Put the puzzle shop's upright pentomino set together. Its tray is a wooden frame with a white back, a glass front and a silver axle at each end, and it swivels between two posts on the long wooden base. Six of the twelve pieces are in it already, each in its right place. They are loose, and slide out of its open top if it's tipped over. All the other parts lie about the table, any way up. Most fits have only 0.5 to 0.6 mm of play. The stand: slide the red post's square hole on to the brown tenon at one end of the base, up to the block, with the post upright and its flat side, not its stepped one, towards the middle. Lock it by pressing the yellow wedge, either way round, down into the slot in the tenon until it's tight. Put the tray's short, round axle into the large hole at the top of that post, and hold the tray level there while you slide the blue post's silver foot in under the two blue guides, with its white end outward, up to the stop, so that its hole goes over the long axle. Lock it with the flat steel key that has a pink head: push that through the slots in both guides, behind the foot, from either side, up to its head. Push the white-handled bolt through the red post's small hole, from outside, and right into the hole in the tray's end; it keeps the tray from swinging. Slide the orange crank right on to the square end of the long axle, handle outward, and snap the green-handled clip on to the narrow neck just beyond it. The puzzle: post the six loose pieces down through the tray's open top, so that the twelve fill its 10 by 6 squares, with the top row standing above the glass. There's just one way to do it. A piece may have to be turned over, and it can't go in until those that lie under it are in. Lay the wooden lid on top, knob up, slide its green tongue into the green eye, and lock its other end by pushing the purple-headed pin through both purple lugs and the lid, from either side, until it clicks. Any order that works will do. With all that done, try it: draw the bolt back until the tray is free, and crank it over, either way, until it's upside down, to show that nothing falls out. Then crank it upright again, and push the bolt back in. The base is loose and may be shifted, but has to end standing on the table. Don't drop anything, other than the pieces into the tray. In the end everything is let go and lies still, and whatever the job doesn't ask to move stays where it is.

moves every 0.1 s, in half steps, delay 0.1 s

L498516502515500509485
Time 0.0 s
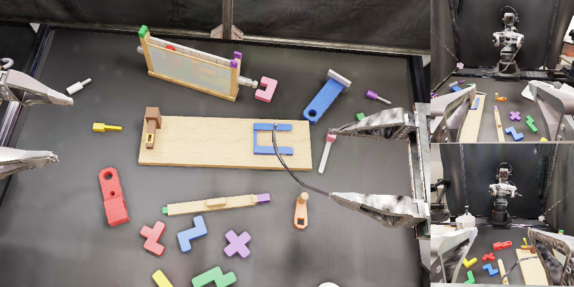C564 R531599292401504511489504401072 L454599303600505494506503600071

L497534506530500517485
L497542510538502521491
L497548512538502523500
L495550514538504525500
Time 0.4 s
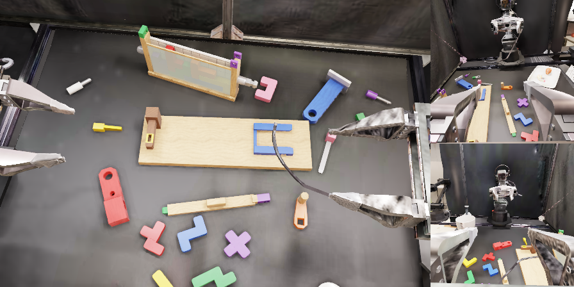C564 R531599292401504511489504401072 L454605303599516494508488599057

L495552514538506527500
L497554514537508529500
L497554514533510531500
L499552514529512532500
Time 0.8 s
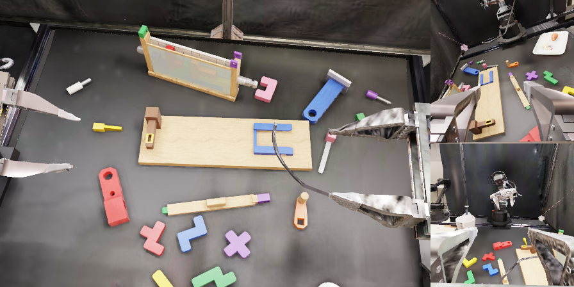C564 R531599292401504511489504401072 L452617306593536497518463591057

L499546512523512530500
L501546510519514530500
L501546510519516532500
L501546512517518533500
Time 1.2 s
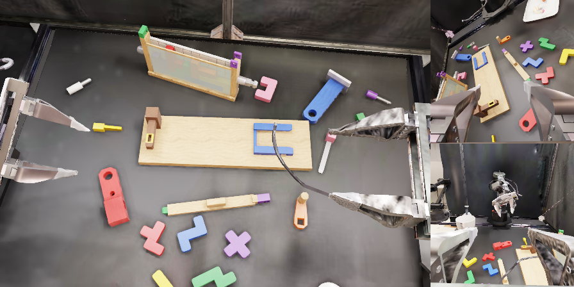C564 R531599292401504511489504401072 L451627307585553496533455583057

L499546512517518533500
L499548512513520533500
L501546510511524533500
L501546512507524534500
